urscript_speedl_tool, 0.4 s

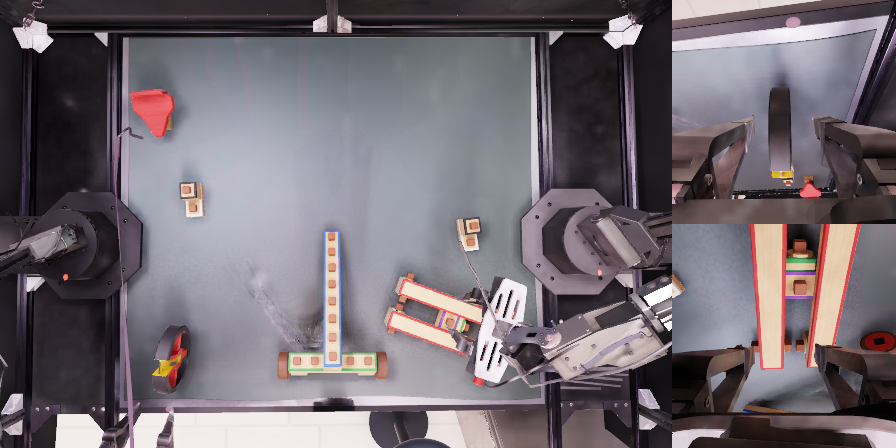R 213 721 -124, -25 97 3, -33 -6 -94, 46. L -303 740 -293, 5 86 50, -99 -1 11, 48. Camera 846, 1 100 4, 100 -1 0

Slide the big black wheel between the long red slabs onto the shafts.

speedl(in_tool([0.022, -0.017, 0.034, 0.07, -0.02, 0.04]), a=5) # right
rq_move(29) # right
speedl(in_tool([0.000, 0.000, 0.000, 0.00, 0.00, 0.00]), a=5) # left
rq_move(27) # left
